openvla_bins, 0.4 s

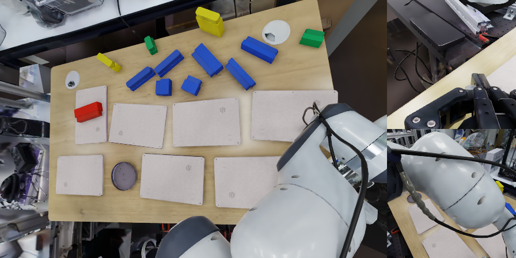R 308 245 579, -44 75 50, -73 -62 29, 2. Camera 700, -28 -10 -95

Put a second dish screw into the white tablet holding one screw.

129 128 130 129 128 127 0
